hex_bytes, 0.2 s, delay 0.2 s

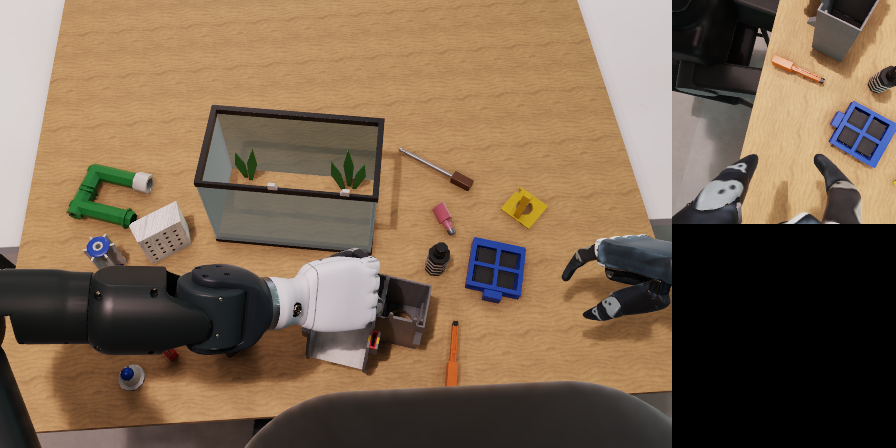R 288 702 261, -35 92 -19, -29 9 95, 43, tips 11 89 175, 12 147 182, -3 97 122, -22 100 124, -41 101 123. L 22 730 278, 13 82 55, 99 -4 -16, 28, tips -10 95 175, -10 142 186, 4 98 123, 23 100 124, 41 103 123. Camera 886, 0 89 45, 100 0 0

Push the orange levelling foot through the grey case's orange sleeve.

7E27E281C8158038157EA8008008008008008008008008008008008008008008007F784885A8017F0824BE2800800800800800800800800800800800800800800800
